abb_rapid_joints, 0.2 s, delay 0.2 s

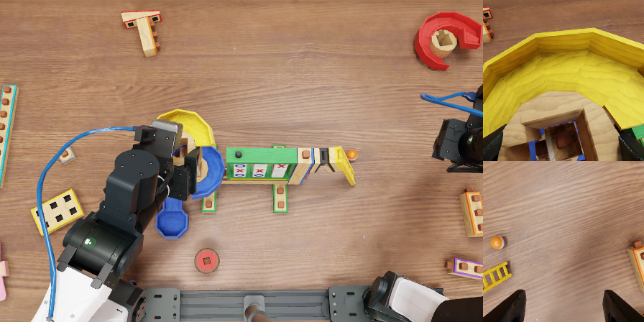R joints -21 78 74 -69 -1 -2, 270 -355 220, 28 -10 -96, -32 -95 0, 52. L joints -25 46 38 -26 -3 -10, 267 138 232, 77 -29 -56, -28 -95 11, 63. Camera 26 42 910, 31 -2 -95, -1 -100 2
T_ROB_R: MoveAbsJ [-21.2,78.3,73.9,-69.2,-0.9,-2.5], vmax, fine, tool0;
T_ROB_R: g_MoveTo 51.8;
T_ROB_L: MoveAbsJ [-24.8,46.1,38.2,-26.3,-3.5,-9.5], vmax, fine, tool0;
T_ROB_L: g_MoveTo 63.1;

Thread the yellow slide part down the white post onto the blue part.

T_ROB_L: MoveAbsJ [-24.4,45.7,36.4,-24.8,-3.0,-9.5], vmax, fine, tool0;
T_ROB_L: g_MoveTo 22.2;
